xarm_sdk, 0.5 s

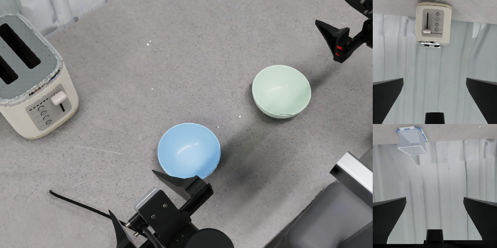R 245 -263 235, 97 -4 -24, 5 100 6, 88. L 246 246 248, 97 -4 -22, 3 100 -6, 87. Camera 41 347 943, 31 -31 -90, -71 -70 0
right.set_servo_cartesian([245.0, -263.2, 234.8, 165.8, 75.8, 163.1])
right.set_gripper_position(813)
left.set_servo_cartesian([246.3, 245.7, 247.7, -164.0, 76.5, -165.9])
left.set_gripper_position(801)

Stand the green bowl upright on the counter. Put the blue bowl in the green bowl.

right.set_servo_cartesian([241.5, -259.5, 189.6, 162.9, 53.6, 162.3])
right.set_gripper_position(571)
left.set_servo_cartesian([248.4, 237.4, 202.2, -161.8, 53.8, -164.6])
left.set_gripper_position(574)
